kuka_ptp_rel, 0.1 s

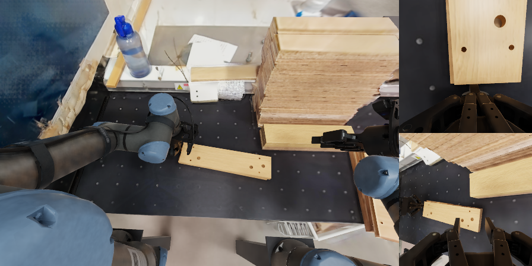R joints -100 -63 -136 -53 124 1, 338 -345 242, 35 50 -79, 0 -85 -53, 42. L joints -95 -98 -132 -40 87 93, 396 119 22, -1 -5 -100, -99 16 0, 0. Camera 78 4 742, 48 4 -87, 5 -100 -1

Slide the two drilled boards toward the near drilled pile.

R: PTP_REL {A1 -0.40, A2 -0.47, A3 -0.21, A4 0.08, A5 0.67, A6 -0.65}
R: GRIP(42.2)
L: PTP_REL {A1 -0.47, A2 -0.14, A3 0.19, A4 0.00, A5 0.00, A6 -0.48}
